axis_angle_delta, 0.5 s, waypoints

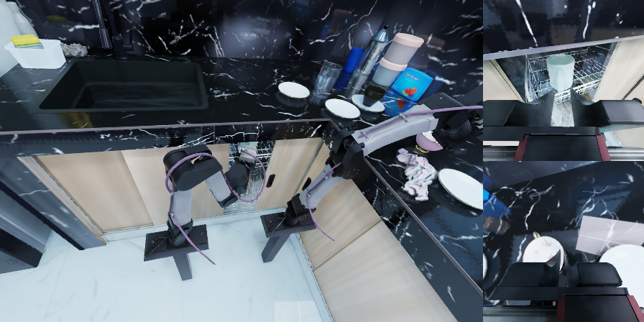R -16 -667 60, 5 -89 -46, -98 3 -18, 9. L 249 -79 -187, 91 -38 16, -39 -92 -1, 33. Camera -331 150 416, 65 -24 -72, -22 -97 11

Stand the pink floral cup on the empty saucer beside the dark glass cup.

right position: -0.1 0.9 2.8; rotation: -1.00 0.04 -0.08 2.7; gripper: 0.0
left position: 0.0 0.0 0.0; rotation: -0.96 0.28 0.00 0.3; gripper: 3.4
